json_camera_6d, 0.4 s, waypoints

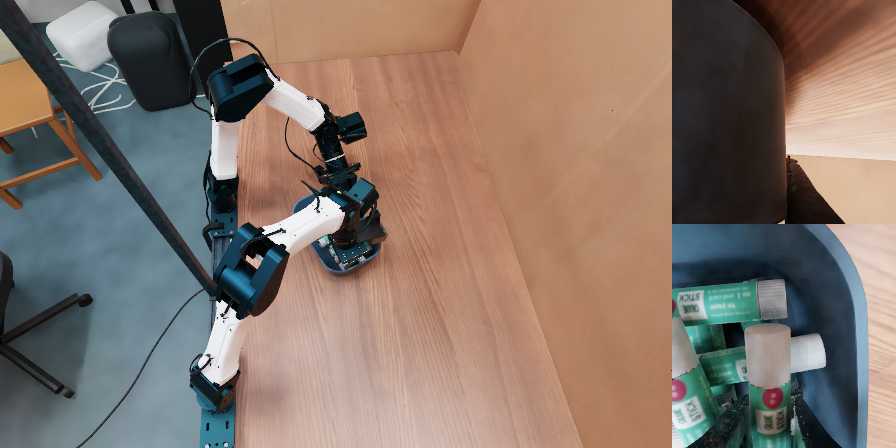R 32 73 1086, 13 46 88, 42 78 -47, 18. L 40 -63 1165, 35 91 23, 82 -42 39, 4. Camera 1034, -1 -50 -87
{"right": {"position": [0.032, 0.073, 1.086], "rotation": [0.900, -0.426, 0.093, 0.416, 0.777, -0.472], "gripper": 0.018}, "left": {"position": [0.040, -0.063, 1.165], "rotation": [-0.453, -0.055, 0.890, 0.820, -0.418, 0.391], "gripper": 0.004}}

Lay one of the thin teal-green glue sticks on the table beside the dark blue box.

{"right": {"position": [0.037, 0.056, 1.059], "rotation": [0.902, -0.426, 0.068, 0.409, 0.795, -0.448], "gripper": 0.012}, "left": {"position": [0.038, -0.060, 1.168], "rotation": [-0.456, -0.066, 0.887, 0.822, -0.413, 0.392], "gripper": 0.000}}
